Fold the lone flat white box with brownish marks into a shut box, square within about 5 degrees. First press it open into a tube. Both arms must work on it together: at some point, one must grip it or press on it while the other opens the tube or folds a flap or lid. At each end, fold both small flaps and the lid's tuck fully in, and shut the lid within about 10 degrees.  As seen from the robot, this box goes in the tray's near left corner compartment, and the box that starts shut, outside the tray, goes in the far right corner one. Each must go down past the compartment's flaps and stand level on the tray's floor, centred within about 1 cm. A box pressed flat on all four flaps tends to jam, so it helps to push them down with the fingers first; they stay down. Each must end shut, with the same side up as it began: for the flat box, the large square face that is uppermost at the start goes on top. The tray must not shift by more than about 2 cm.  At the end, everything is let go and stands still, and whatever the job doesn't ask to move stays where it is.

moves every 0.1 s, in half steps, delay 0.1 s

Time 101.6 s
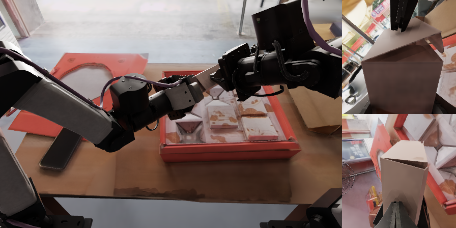C546 R523582363447558562538581456000 L516592371577502564544571445043

R509526507496506497500
R519510492496504497500
R529488476
R536476463509502507507 L487480508
R541470455518502516507 L474458517
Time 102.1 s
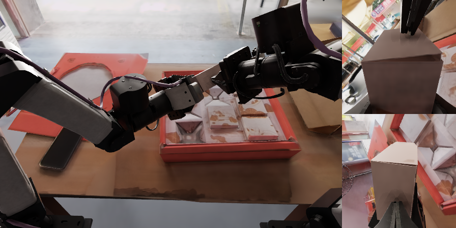C546 R526582361448558563537581455000 L516592371577502564544571445043

R539476453525500521509 L464436523
R531474458529498525506 L456414532
R520472467532496528507 L470436522470500471500
R513468472534496530505 L487472510435502450500
R504474481536494532507 L498504500405504429500
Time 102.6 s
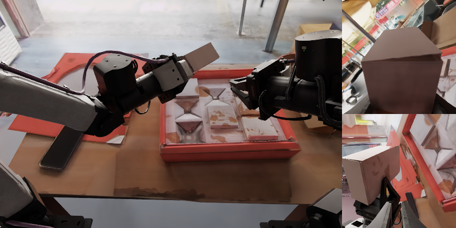C546 R534581353443539572525592469012 L510580375577499564552561440043

R496478486538494532505 L498510502391504419500
R491482491538494532506 L496500502386502409500
R489476493540496533500 L496498502384500406500
R489472495543496535505 L497498504382500406500
R487466494545496535500 L497498504381500404500
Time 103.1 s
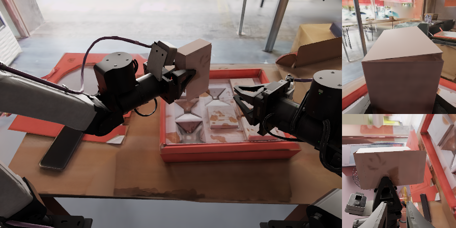C546 R535585351439516577509599487021 L510581375578502563562481424043

R489460491547496537506 L497498504381500404500
R491456491549496538505 L497498504381498404500
R490450501540498529500 L497496504388498409500
R489440505531500522500 L495496505399498420500
R489422505528500519500 L497496504413498430500
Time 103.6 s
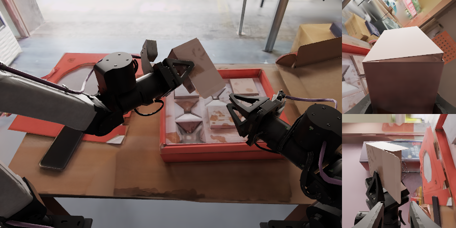C546 R532590352437498578498600501026 L510582375578502562531412464042

R494432501524498515500 L497496504442498453500
R495444505518500512500 L497496504466498472500
R491454507513498508500 L495494505482498486500
R487458512511498507500 L495494505491498493500
R485460512511498507500 L497494504
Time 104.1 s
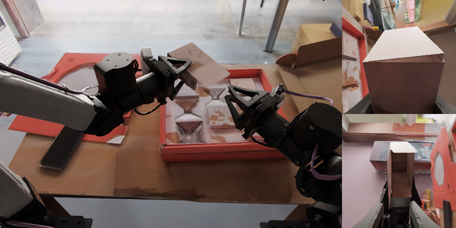C546 R531585353437490577493599507026 L510583375578502562513402487043

R489460507511498507500 L497494504
R492462501511498507500 L497494504
R496458497511498507500 L497492504
R496462499511498507500 L497490504
R494464499509498505500 L497490504
